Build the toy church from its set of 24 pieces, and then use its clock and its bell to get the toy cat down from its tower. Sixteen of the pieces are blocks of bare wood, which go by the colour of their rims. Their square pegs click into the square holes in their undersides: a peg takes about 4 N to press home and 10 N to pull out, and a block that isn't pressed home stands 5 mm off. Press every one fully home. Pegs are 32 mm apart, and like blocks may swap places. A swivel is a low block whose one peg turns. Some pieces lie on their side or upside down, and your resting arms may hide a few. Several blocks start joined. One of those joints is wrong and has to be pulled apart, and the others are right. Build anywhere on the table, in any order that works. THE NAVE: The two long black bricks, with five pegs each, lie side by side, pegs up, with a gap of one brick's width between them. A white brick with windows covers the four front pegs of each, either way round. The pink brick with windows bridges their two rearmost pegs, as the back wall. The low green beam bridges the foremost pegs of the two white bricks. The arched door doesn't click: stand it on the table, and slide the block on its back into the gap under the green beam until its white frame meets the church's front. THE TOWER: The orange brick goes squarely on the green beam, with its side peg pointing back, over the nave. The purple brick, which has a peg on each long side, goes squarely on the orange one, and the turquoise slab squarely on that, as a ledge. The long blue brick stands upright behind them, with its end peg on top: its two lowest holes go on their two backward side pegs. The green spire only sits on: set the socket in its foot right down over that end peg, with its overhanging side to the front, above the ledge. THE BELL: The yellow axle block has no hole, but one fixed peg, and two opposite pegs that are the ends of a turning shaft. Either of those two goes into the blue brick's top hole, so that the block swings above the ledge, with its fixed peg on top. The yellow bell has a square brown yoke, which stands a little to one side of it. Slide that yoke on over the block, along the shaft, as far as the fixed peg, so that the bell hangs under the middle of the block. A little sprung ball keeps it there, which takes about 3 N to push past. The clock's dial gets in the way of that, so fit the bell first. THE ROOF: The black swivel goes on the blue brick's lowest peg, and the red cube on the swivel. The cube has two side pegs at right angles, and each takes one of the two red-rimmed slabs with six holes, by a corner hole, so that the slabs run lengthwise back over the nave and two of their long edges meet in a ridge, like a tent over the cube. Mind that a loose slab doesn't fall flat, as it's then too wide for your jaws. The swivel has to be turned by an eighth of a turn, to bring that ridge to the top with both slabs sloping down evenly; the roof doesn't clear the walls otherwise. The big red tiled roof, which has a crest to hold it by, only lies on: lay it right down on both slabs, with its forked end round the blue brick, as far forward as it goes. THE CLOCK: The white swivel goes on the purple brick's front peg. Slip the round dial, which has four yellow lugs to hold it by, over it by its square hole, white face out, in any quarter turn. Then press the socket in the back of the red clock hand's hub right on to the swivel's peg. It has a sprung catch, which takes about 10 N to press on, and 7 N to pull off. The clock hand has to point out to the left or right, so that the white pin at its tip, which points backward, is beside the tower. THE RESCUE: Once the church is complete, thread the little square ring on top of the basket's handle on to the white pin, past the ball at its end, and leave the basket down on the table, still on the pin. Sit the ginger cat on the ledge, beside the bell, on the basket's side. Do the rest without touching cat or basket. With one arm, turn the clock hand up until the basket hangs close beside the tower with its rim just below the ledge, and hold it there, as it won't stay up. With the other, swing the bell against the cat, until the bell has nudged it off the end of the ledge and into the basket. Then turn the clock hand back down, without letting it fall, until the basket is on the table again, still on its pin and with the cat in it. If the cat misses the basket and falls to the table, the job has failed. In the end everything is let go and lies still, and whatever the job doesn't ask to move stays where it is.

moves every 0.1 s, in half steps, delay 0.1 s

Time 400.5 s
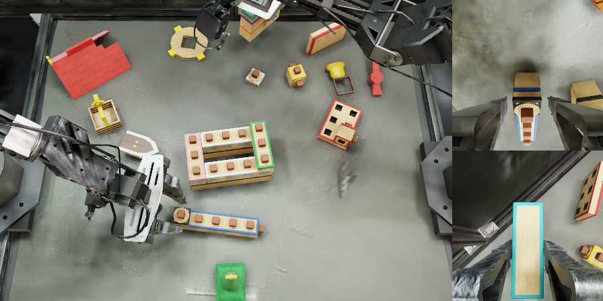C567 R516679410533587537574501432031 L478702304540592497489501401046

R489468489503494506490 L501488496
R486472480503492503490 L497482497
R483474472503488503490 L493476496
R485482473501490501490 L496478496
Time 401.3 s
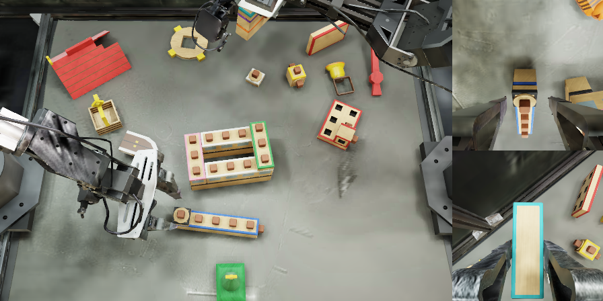C567 R514672405527587540579504438031 L476697305540592497491501400047

R489488474501490501490 L489472491
R492492477500490500490 L489470491
R492490474501490501490 L487466493
R492490472501490501490 L489464491
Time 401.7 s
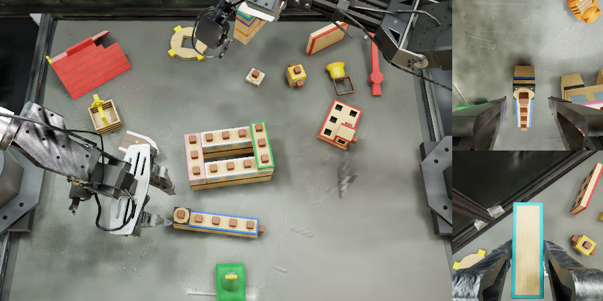C567 R513670401524587542582505443031 L474692305540592498491501400047

R492492477500492500490 L492472491
R492490474500490500490 L492474491496500499500
R492488472501488501490 L493468493496496499500
R491488465501486501490 L492466494494492500500
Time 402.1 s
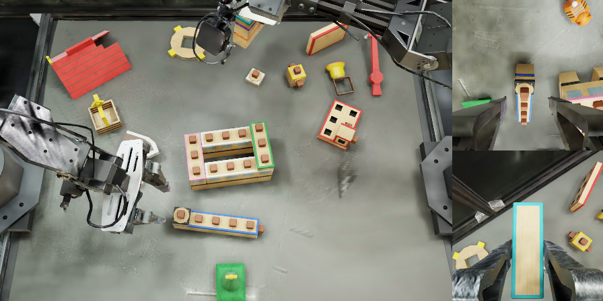C567 R512668398522587544585505447031 L471688305539592497492500400047

R490492473501490501490 L497474494496494499500
R492492472501490501490 L504476493492488497500
R495494469500490500490 L506480494490480498500
R493490465501488501490 L506480494489476497500
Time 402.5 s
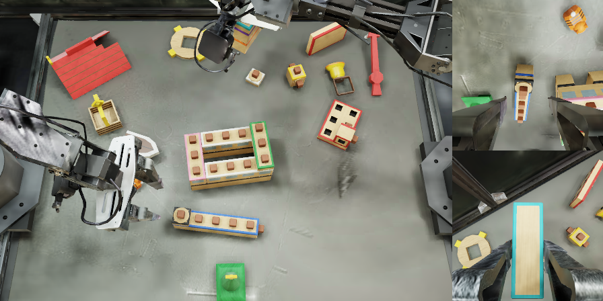C567 R511666393518587545588507452031 L469686306538592497500497400047

R493494473501490501490 L509484494492486497500
R495496474500488500490 L509482494492486497500
R496496470500488500490 L509482494490480498500
R496492465501486501490 L507482496489476500500
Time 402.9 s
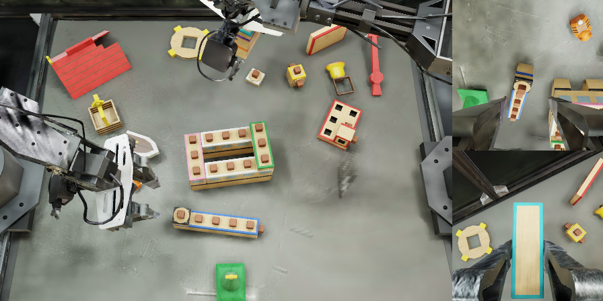C567 R511665389515587547590507458031 L469685306538593497512492401047

R496494462501486501490 L509480497489474500500
R495494460500486500490 L507480496487474498500
R496494462500486500490 L506480497489474497500
R499498462500486500490 L507480496489474497500
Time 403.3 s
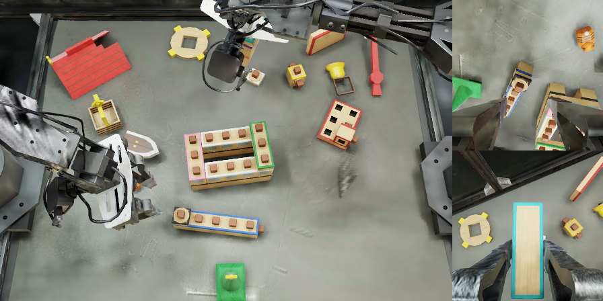C567 R510663383510587548593509465031 L468684306536593497529486405047

R499498462501486501490 L509480497489474500500
R500500463500486500490 L506480497489476500500
R502500462500486500490 L507480499487474498500
R505502462500486500490 L507480499487472498500
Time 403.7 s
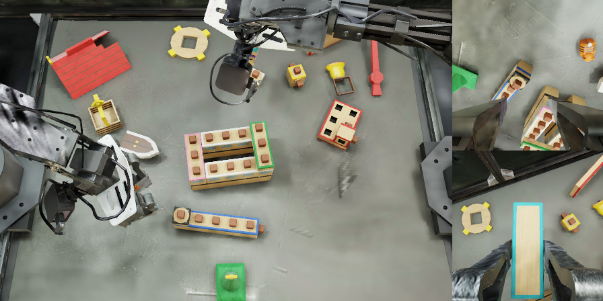C567 R511661378505587549595510472031 L468682307535594498544481412047

R505504465500486500490 L508480500489472497500
R503502463501486499490 L508480500489474497500
R503504460501486499490 L506480500489474497500
R503504460500486500490 L507480501487472498500
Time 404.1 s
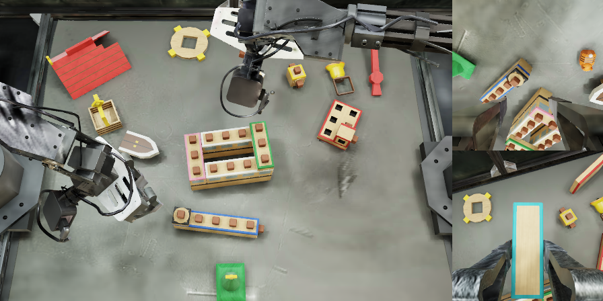C567 R512660372501587549597511479031 L467681307535594498559476423047

R500506472500490500490 L508482500493482499500
R502508473500490497490 L510482499492482497500
R503510469500488497490 L510480499490478498500
R503508463500486497490 L507480499490474498500
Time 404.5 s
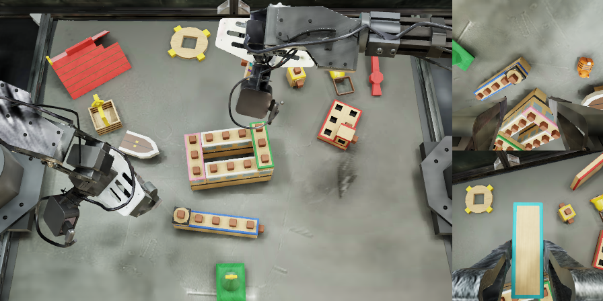C567 R513659368497587549598512485031 L467680308534594498569474432047

R500508472500490497490 L507482499492482497500
R502510473500490497490 L508482500492484497500
R502512470500490497490 L510480499490478496500
R503510463500488497490 L507480499489474497500
